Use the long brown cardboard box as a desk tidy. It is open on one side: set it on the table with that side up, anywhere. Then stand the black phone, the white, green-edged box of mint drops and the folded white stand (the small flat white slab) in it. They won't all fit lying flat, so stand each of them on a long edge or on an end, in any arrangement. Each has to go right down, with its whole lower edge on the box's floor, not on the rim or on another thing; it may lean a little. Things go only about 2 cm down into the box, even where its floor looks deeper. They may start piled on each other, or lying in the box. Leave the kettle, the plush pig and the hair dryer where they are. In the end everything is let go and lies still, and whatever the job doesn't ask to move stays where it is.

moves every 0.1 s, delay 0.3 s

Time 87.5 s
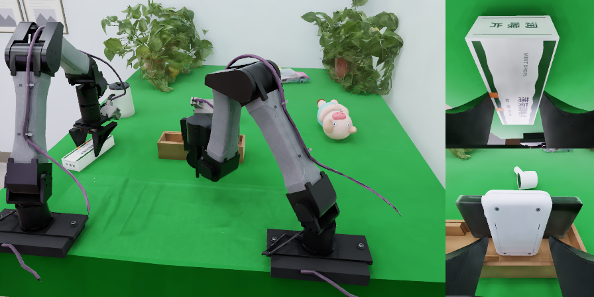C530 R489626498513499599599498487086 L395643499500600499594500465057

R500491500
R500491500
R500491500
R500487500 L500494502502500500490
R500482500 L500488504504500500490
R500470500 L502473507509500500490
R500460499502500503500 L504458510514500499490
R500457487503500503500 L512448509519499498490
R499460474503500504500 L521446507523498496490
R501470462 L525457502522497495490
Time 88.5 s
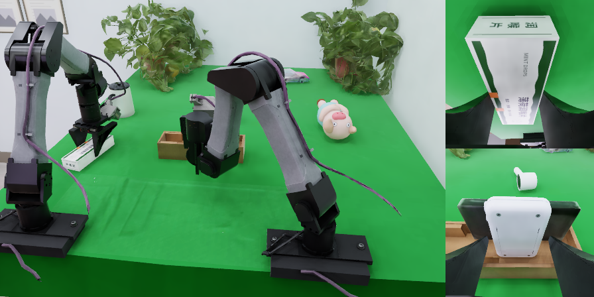C530 R489623498513500599599496487086 L395642499500600501594500465057

R504477458499500499500 L529467497520497494490
R508480462 L528474495517497494490
R515474469499499498500 L532472494520496493490
R521469474497497497500 L537467494523496491490
R527465481497495497500 L542462492525496491490
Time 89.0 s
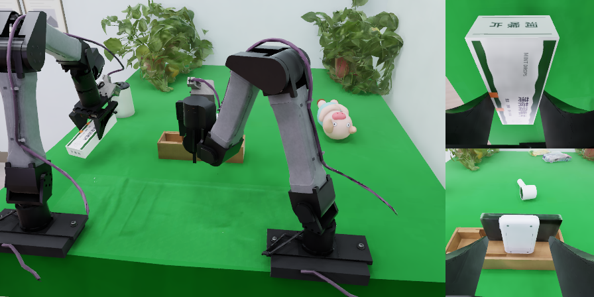C530 R487609487510498599599499490086 L400628501503596527594507467057

R526463487498492499500 L543460491526495490490
R527472492498491500500 L541463491525494491490
R528479495497490500500 L537466490523493491490
R519488496498491500500 L526473493517492493490
R519490496497490500500 L525473493517492493490
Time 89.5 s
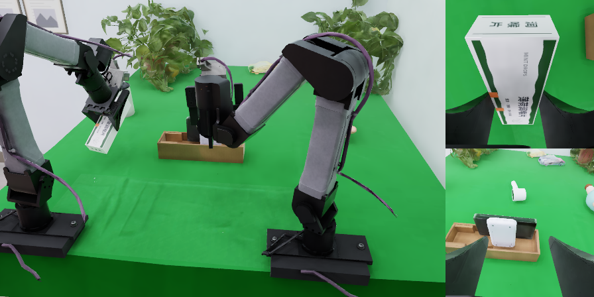C530 R497595479507503600599492493086 L416618499512583555595507469057

R524495495495489499500 L528471494520492493490
R521495496496490500500 L524473494518493494490
R520494496497489502500 L523470494519492493490
R522500495495487500500 L525469495521491492490
R516501496496489501500 L520473495518493493490
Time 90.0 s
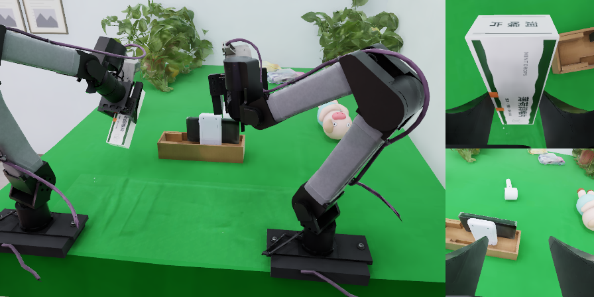C530 R510588478500508600599490501086 L430610496517566573596507472057

R513502494496488502500 L519473494519492492490
R514509492494486500500 L521471494522491492490
R518510490494486501500 L524471492523492491490
R514510488494484502500 L519474493522492492490
R507518486493483502500 L512482495519491494490
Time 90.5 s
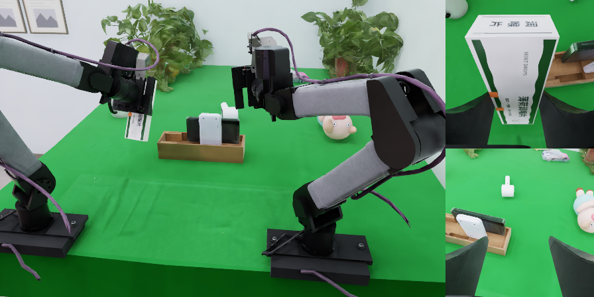C530 R522586477492515599599491509086 L442603494519545587597506476057

R502522485493483502500 L509489496516492497490
R497521486494484502500 L507494496514493499490
R495520487494485502500 L507494496513494499490
R494516490495488502500 L509500500511495501490
R494514492497491501500 L510506504508496502490
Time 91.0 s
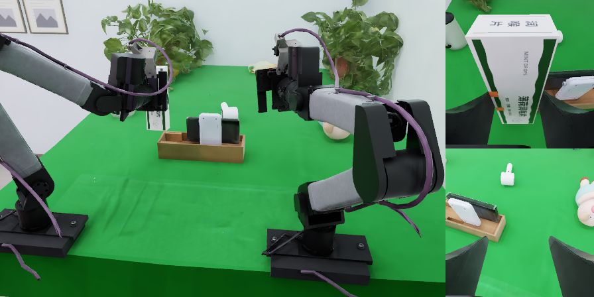C530 R532589473482522596598496520086 L453595493519514597598498481057

R494511494498493500500 L507508503504497503490
R496511495498495500500 L505509503502499503490
R498509497498497499500 L505505503
R498510497498498499500 L505505504
R499509497 L505505504
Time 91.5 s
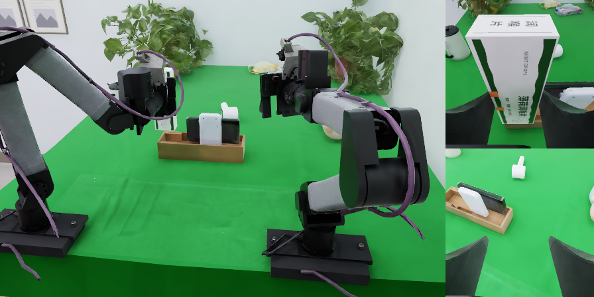C530 R532591470472524593596500529086 L457597495514502599599500486057

R499509497 L505502504
R499509497 L504499504
R499509497 L505498504
R499509497 L506498504501501497490
R499508498 L507498504501501497490
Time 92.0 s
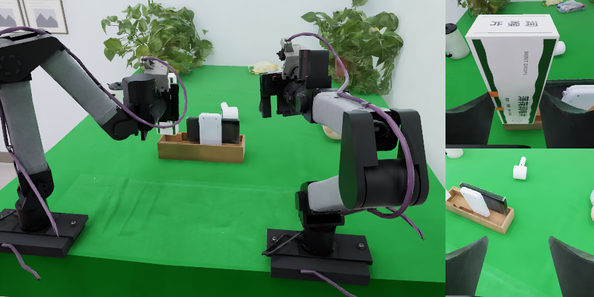C530 R531591470471524593595500530086 L458601497513502599599502487057

R499504499 L507494503502502496490
L507490502502502495490
L507489501502502496490
L507489501502502496490
L507489501502502496490
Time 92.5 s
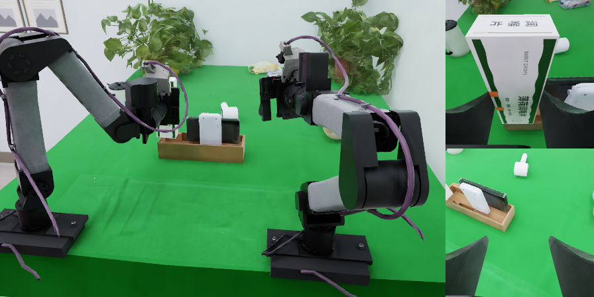C530 R531593470470525592595500531086 L457604498512503599599503488057

L507489501502502496490
L507490501502502496490
L507489501502502496490
L507490501502502496490
L506490501502501496490
L506490501502501496490
L506491501502501497490
L506491501501501497490
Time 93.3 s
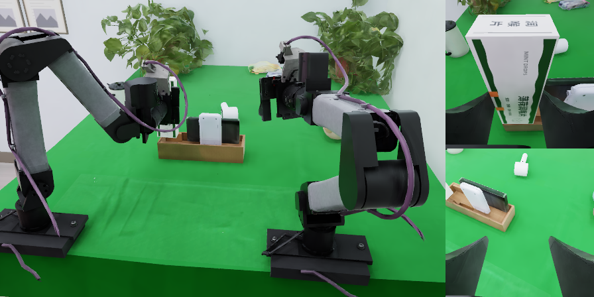C530 R531593470470525592595500531086 L458604498513503599599503487057

L506491501501501497490
L506491501501501497490
L506490501502501496490
L506490501502501496490
L506490501502501496490
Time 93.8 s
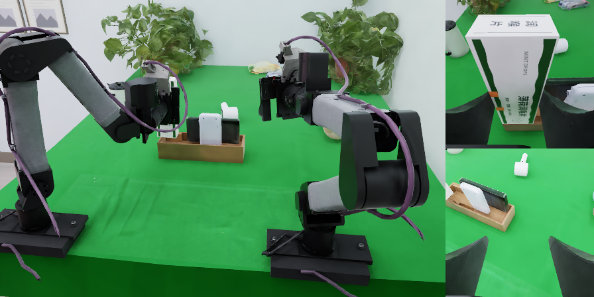C530 R531593470470525592595500531086 L458604498513503599599503487057

L506490501502501496490
L506490501502501496490
L506491501501501497490
L506491501501501497490
L506491501502501497490
L506490501502501496490
L506490501502501496490
L506490501501501497490
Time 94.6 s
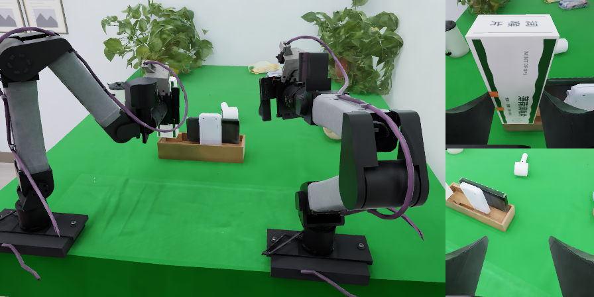C530 R531593470470525592595500531086 L458604498513503599599503487057

L506491501501501497490
L508491504502501496490
L510491508502500496490
L511493512502500496490
L512493514502500496490
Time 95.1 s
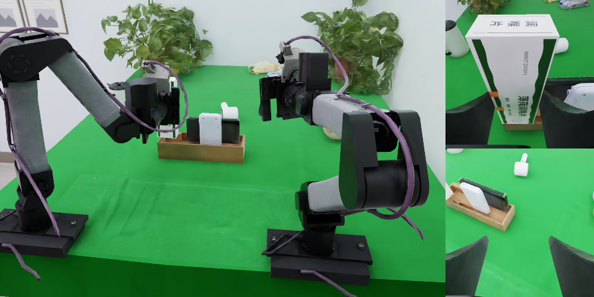C530 R531593470470525592595500531086 L458604498513503599599503487057

L511497511502501495490
L510501507502501495490
L509504504502501496490
L508507502502501496490
L507508501501501497490
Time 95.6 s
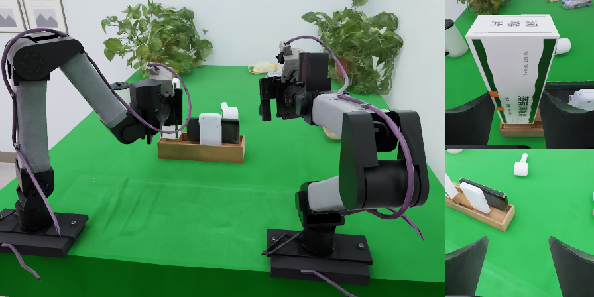C530 R531593470470525592595500531086 L459607502511503599599503489057

L505509500
L504507500
L504505500501501497490
L503506499
L503507499
